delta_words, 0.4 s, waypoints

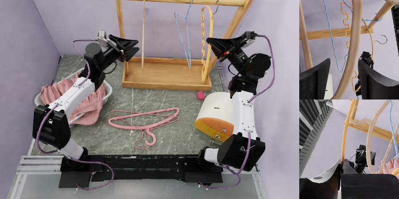R 254 457 544, -61 -30 73, 3 92 40, 5. L -39 555 609, 67 -13 73, 3 -98 -20, 48. Camera 966, 4 86 52, 100 -4 0

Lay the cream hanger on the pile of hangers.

R right 0 tipaway 0 close 5 L left 3 up 17 tipaway 4 ccw 1 tipright 1 open 1
